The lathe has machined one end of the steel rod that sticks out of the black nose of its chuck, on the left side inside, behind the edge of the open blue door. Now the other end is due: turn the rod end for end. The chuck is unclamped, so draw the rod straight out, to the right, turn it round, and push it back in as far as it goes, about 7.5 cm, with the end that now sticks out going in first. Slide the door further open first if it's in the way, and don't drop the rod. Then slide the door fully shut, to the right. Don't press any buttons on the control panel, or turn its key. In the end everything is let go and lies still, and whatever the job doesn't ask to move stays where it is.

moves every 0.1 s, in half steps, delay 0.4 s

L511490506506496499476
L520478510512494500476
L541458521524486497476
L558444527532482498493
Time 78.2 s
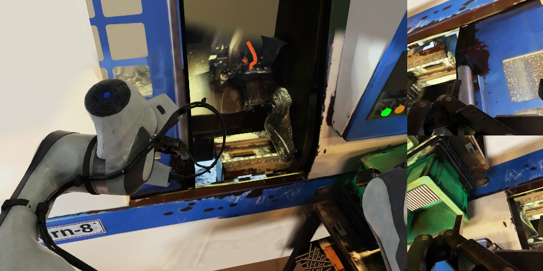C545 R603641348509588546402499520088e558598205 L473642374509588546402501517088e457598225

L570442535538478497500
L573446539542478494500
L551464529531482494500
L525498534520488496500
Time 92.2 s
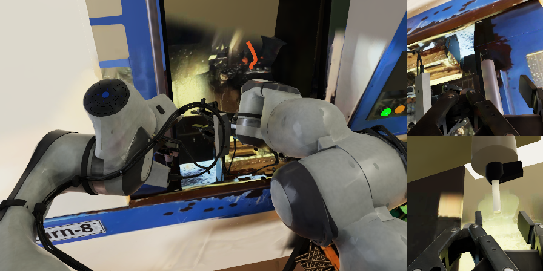C545 R490672440418530548491409541047e553587312 L472642374509588546402501518050e456598225

R492492512
R494494509
R496496509
R496496509
R495496507
R497498507
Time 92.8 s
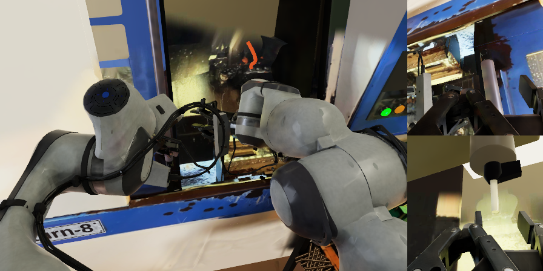C545 R489671441418530548491409541047e553587312 L472642374509588546402501518050e456598225

R497496505
R497496505
R497496505
R497496505
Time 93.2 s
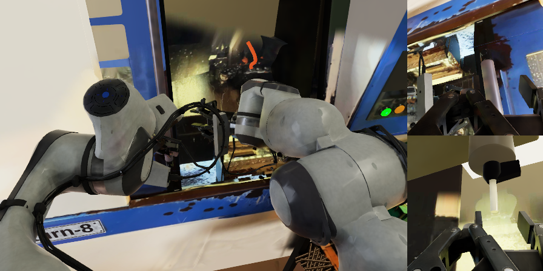C545 R489671441418529549492409540047e553588312 L472642374509588546402501518050e456598225

R497498505
R499498504
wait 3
R478506514
R460514522
R447520529
R458522525
R464522525
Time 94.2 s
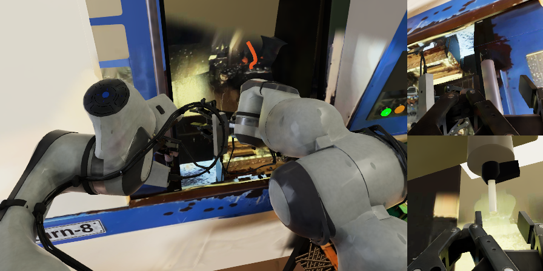C545 R488671442418528549492409540047e552588313 L472642374509588546402501518050e456598225

R470518524
R474514521
R475510519
R477510517
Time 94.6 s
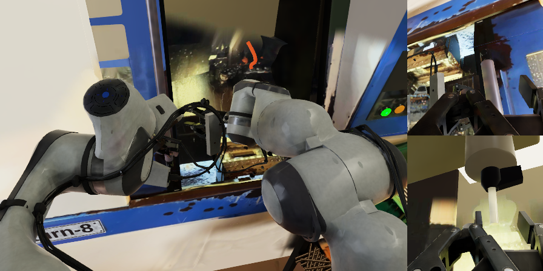C545 R482673444416526548494408539047e550591316 L472642374509588546402501518050e456598225

R480508514
R482508514
R482510514
R484508513
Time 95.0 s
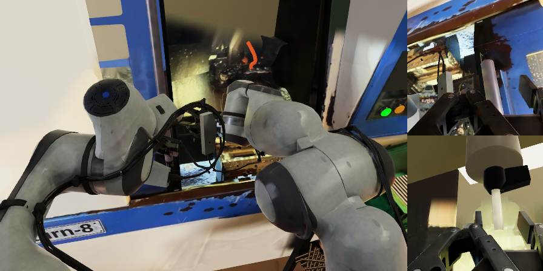C545 R478674447416526548493408539047e548594318 L472642374509588546402501518050e456598225

R488508511
R491506508
R495504505495504497500
R498502502495504497500
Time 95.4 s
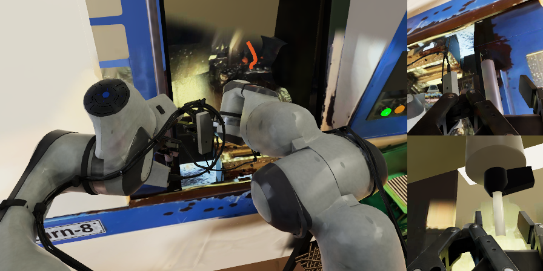C545 R475675448416526548493408538047e547596319 L472642374509588546402501518050e456598225

hold
hold
hold
R498500500495502497460
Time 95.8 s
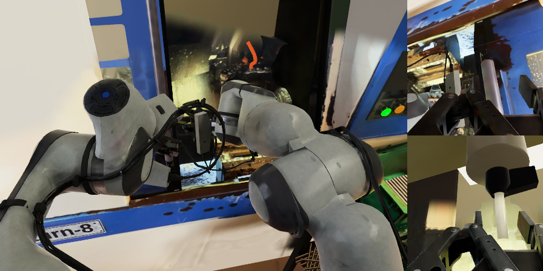C545 R474676449416526548493408538047e547597320 L472642374509588546402501518050e456598225

R498500500496502499460
R498498500498500498460
R500500500498500498472
R502500500498500498487
R502500500498500498488
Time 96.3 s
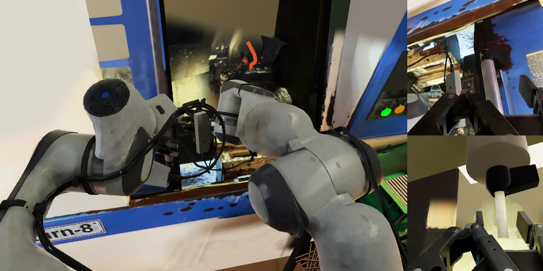C545 R474676449417527549493408539044e546597320 L472642374509588546402501518050e456598224

R506498497498498498488
R511496494498494500490
R519494494498492500490
R527494495500490500490
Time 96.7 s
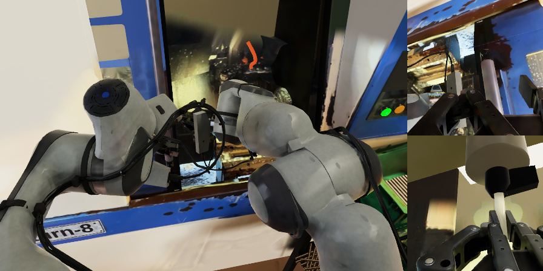C545 R474676449417527549493408539012e546597320 L472642374509588546402501518050e456598224

R538494497500490500490
R546494497498492500490
R553494498498492500490
R557494499498494498490
R563494498498494498490
R565494499496496499490
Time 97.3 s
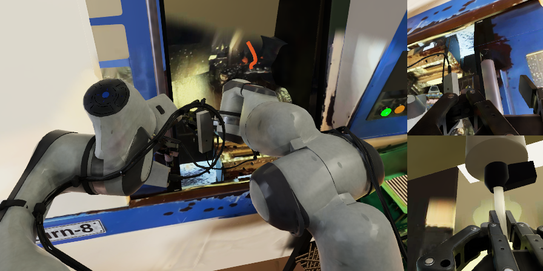C545 R476676450416527548492408538012e547597321 L472642374509588546402501518050e456598224

R569494499
R569494497
R564494494496494499490
R559494490496494499490
